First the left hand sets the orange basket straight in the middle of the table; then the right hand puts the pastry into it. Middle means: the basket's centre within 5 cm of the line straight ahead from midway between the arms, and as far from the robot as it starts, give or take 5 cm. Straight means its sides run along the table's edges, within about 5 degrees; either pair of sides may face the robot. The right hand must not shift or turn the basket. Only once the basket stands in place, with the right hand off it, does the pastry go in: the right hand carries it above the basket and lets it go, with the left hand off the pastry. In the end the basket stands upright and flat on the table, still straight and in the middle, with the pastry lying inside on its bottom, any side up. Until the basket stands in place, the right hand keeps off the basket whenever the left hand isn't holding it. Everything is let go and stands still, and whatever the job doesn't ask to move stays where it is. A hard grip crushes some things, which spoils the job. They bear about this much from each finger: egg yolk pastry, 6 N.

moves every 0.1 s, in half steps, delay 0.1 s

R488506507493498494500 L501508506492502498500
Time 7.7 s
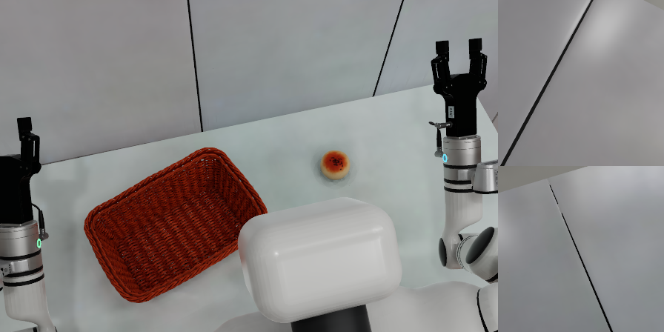C559 R584664406491436576589529535062e584672316 L417664368493438578595471485062e446674277

R477512517486496490500 L500516510484502496500
R463522524475494484500 L497536512475502492500
R451536523465494481500e493534377 L499546514469504490500
R460542521465496483500 L499548512466504489500
R477548519467498482500 L498550508465502491500
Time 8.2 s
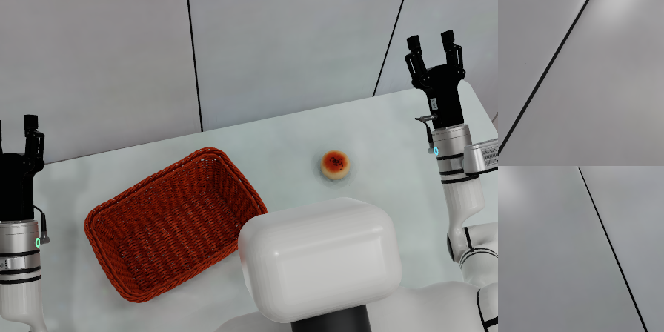C559 R572669413476454585590523537062e582677300 L418670373494457590591461487062e451677265

R475546519468496480500 L499552504465502491500e498496432
R465544516468492478500 L501552502467504492500e483492434
R470544511471494476500 L495550495467502492500
R475546508471494476500e560490476 L497550495467502492500
R474546504471492476500e576484484 L504550493467504492500
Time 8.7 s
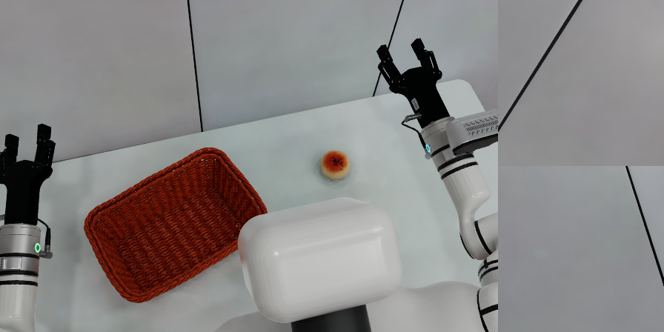C559 R562679416464484592591516539062e590676290 L420682374495485599587450497062e449675250

R485548502471494476500 L503550488465504493500e449472448
R486546499471494474500 L506550483467506494500e438464450
R483544496471492474500 L503550480467504494500
R493542494472492472500 L503550478467504494500
R492540492474492473500 L508544475467506494500
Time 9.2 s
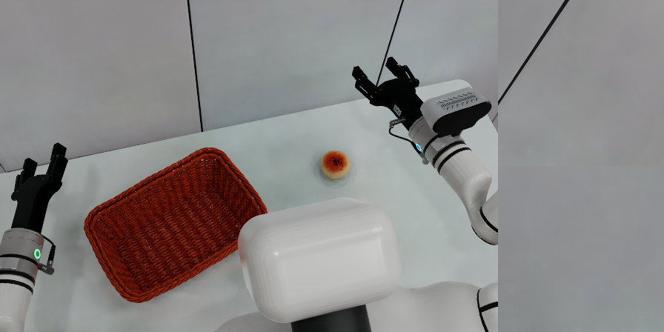C559 R555693414456520588590510542062e613665297 L423697370501518598581442510062e434664240

R494534490474492473500 L507544471467506494500
R495534488473490475500 L509542471468506494500
R499528485475490475500 L512540468468506494500
R500528484475492477500 L512536466468506494500
R499524479473492477500 L512534462468508494500
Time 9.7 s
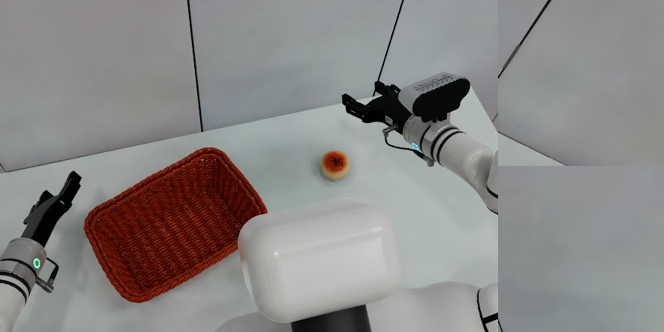C559 R552705408457551574588504548062e627641318 L428708361509545589577440523062e415646241

R499522477473490477500 L512532462468508494500
R502516476475490477500 L512528458468506494500
R502514474475490477500 L515524456469506492500
R503512472475490477500 L515524454469506492500
R503508470474490479500 L513520454469508492500
